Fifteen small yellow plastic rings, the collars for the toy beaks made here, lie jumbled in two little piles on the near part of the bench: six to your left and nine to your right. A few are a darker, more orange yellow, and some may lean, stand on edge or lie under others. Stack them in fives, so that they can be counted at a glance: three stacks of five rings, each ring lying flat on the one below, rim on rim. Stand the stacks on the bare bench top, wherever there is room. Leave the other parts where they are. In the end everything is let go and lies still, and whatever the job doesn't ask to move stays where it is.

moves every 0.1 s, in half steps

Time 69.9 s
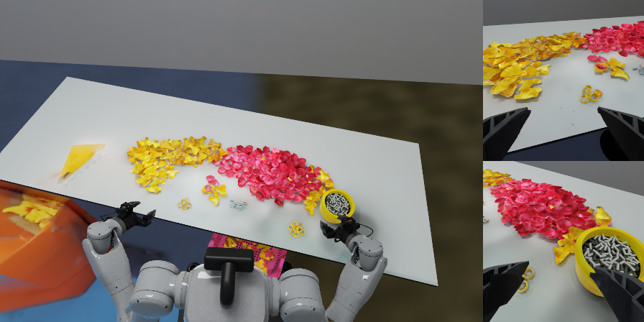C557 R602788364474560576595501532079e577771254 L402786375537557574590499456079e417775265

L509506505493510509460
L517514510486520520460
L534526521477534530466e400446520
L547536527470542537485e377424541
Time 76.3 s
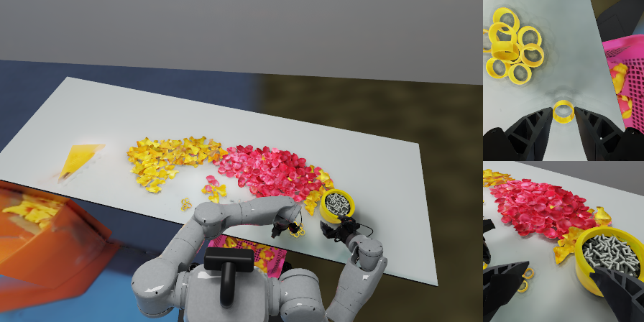C557 R602788364474560576595501532079e577771254 L549820362500600500446500416024e475738341

L500522500
L500520498
L500512498
L500504498500500500514
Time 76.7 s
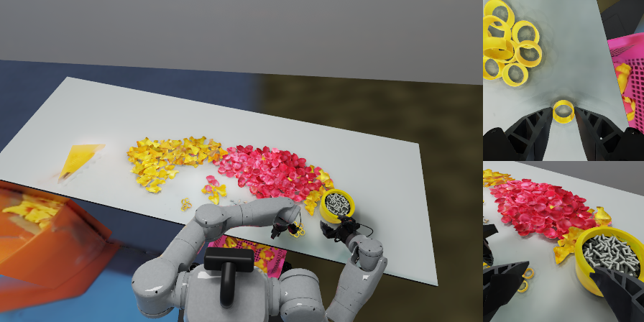C557 R602788364474560576595501532079e577771254 L549823362500600500446500416025e475739340

Re509492491 L500502498500500500514
Re509492491 L500482498500500500510
L500462500e495470515
L469464509500500500495e461470530
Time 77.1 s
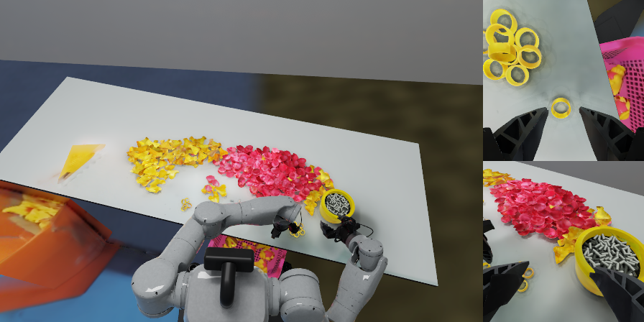C557 R602788364474560576595501532079e578770253 L548819361501600499446500416036e472737342

L432478523504500502495
L392488529504496500500
L378488526
L370488531502498498500
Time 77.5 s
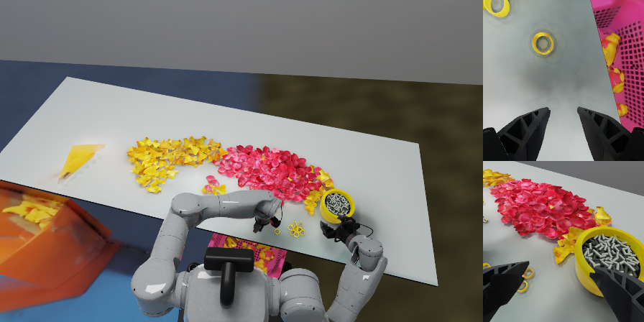C557 R602788364474560576595501532079e578770253 L526817368500600501448501415032e451734348

L374488531504496498500
R494506501493490491460 L374490531504496498500
R486514499484478483460 L374490529504498498500
R476526500473464473465e585444509 L372492531504496498500
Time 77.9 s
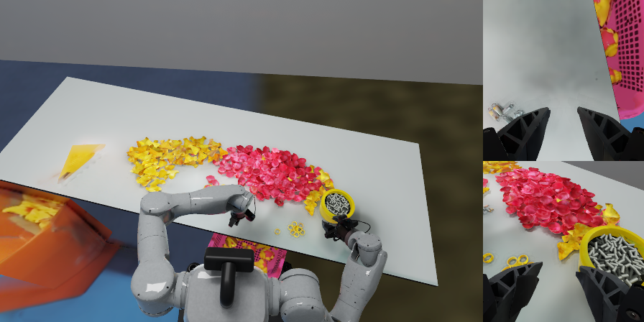C557 R600790365471567568591497542042e585766254 L499816374501600503450504413032e426732346

R470536501466454463484e603426522 L372492531504496498500
R460548500462448458494 L370492531504496500500
R454556501462444458500 L373492533504496500500
R454558501460444458500 L371494533504494498500
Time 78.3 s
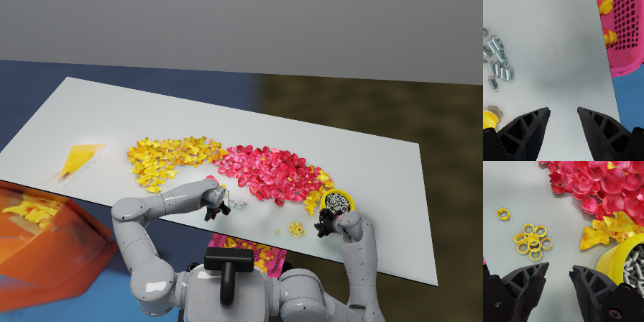C557 R591800364474590536566489574031e603751264 L472815380502600506453506412032e406728338

R460558502459444456500e572402615 L368496531504494498500
R472550503464448457500e544424620 L370496531504494500500
R486544503466450459500e512464615 L371496533504494500500
R495528507475460468500 L389498531504494500500
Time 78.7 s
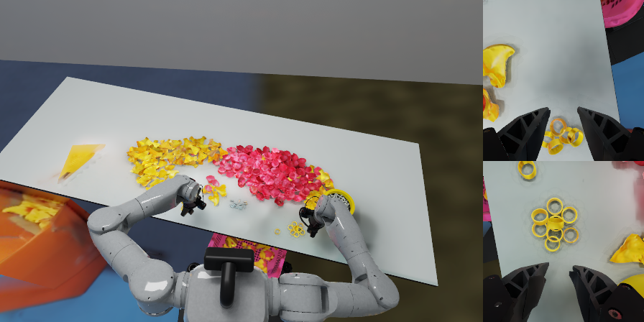C557 R586810363491599507538497593031e611739283 L449815386503600507455508411032e393725328

R495510515486472479500 L406498528504494500500e468502459
R495502513495488490500 L440500518e481508472
R497500508e506478516 L461504510
Re509476507 L486502503
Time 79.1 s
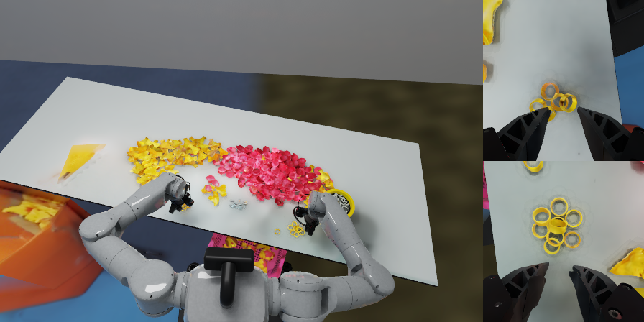C557 R585812364499600500526500597031e610739291 L435815390503600509457509410032e389725323

R508496503 L494500503
hold
hold
hold
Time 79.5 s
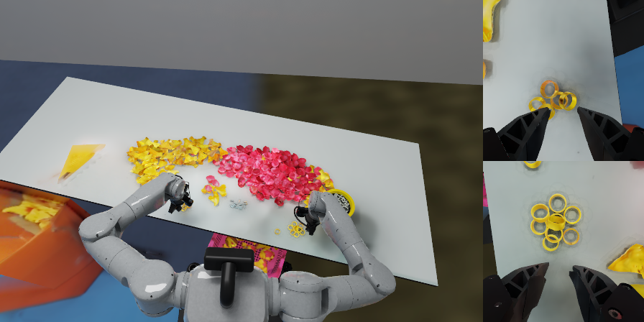C557 R586812365500600500526500597031e610738292 L434815390503600509457509410032e389725322

hold
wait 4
R486500503490500497500
R470500505479500492500
R440502518471500487500
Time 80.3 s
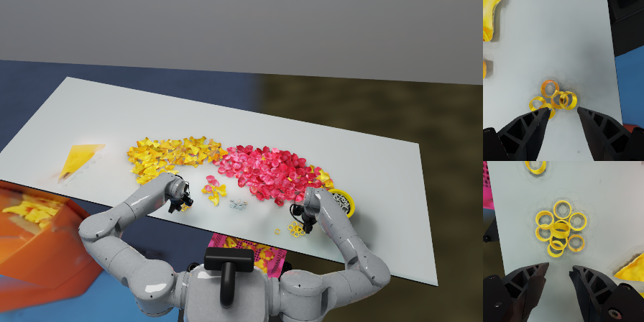C557 R583813364503600492527507596031e609739297 L434815390503600509457510410032e389725322

R426500528464498482500
R446500526468498481500e442422643
R470496525474498481500e441434614
R498492522490498485500e466464558
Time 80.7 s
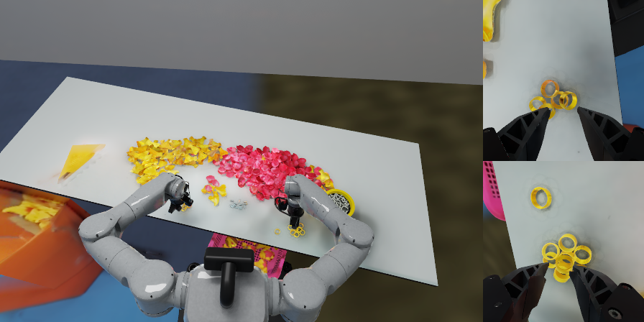C557 R571814367511595470528526592031e599727322 L434815390503600509457510410032e389725322

R503494512499498494500
hold
hold
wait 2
R502512496 L506500503496484502500
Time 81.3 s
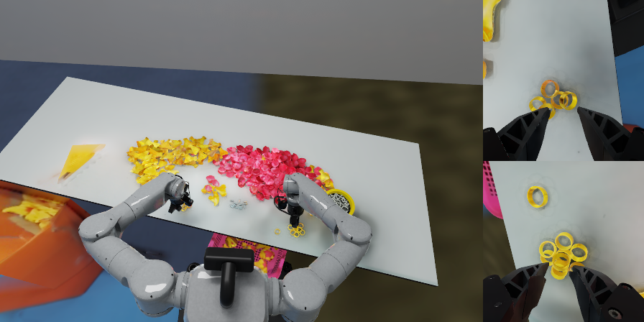C557 R571814367513594470528526592031e598726323 L434815390502600509459509409032e390725324

R503524494 L515500509491470507500
R503530490 L530500515481456512500
R501528490e500494502 L536498522477446514500
R499518492e501486506 L530500521483456512500
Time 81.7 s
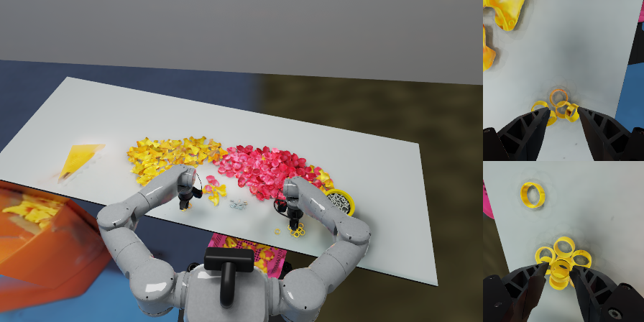C557 R572820366513594470528526592031e598727323 L440815392493600495489495401032e400727333

R506508497 L516502515489470509500
R502504500500500500484 L503504506494484505500
R500502500500500502484
R498484498500500502491e504472504 Le501480508
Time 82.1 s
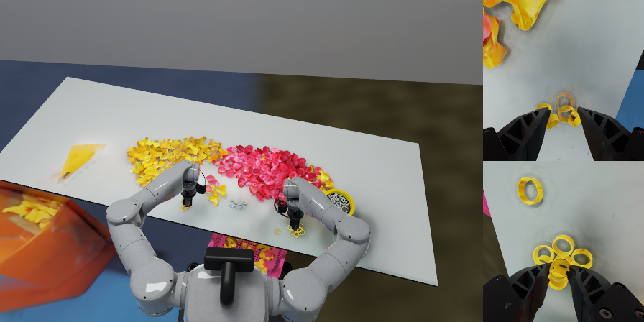C557 R572820366513594470528526593023e597726324 L441816394491599491499491400032e405728337

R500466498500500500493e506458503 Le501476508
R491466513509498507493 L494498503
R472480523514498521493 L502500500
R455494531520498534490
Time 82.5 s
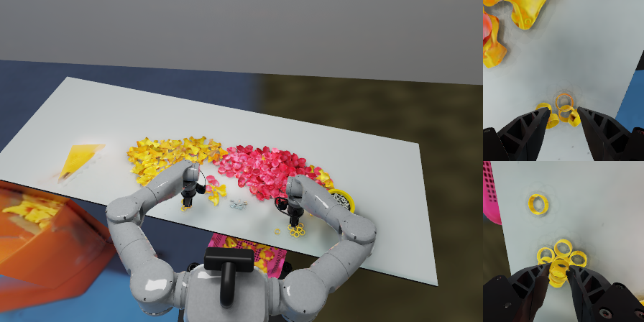C557 R568815369503597477524522595023e600721322 L441816394491599491500491400032e405725338

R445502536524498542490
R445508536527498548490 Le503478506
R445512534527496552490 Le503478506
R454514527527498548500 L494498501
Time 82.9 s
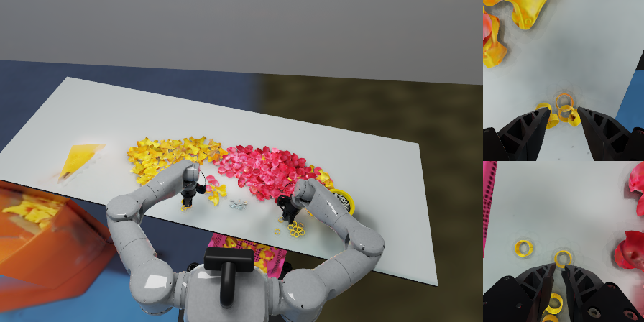C557 R557816376473596494515511598014e605725315 L441816394491599491500491400032e405723339

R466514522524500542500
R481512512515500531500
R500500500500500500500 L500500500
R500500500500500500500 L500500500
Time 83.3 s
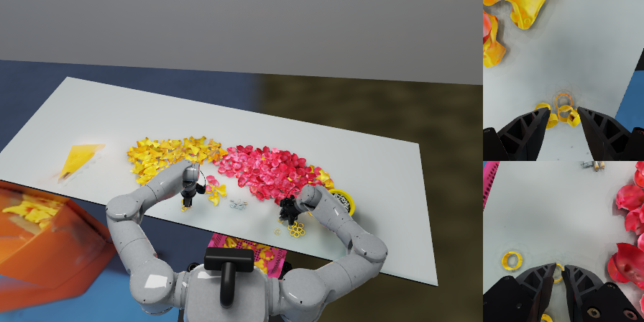C557 R553818379456590503513503599013e607728310 L441816394491599491500491400032e405723339

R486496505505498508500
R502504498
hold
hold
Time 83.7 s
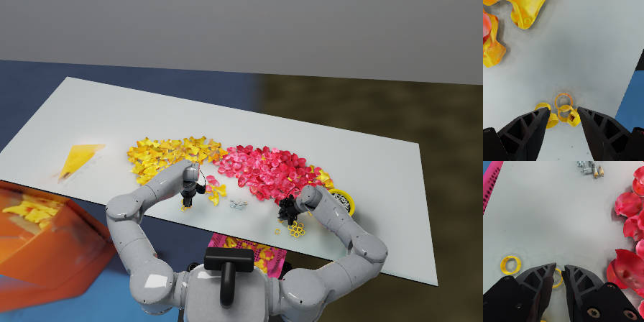C557 R552818379454589504513502599013e607728310 L441816393491599491500491400032e405723339

hold
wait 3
R502498498499500490517
R506498495498500480517
R509494491499498470510
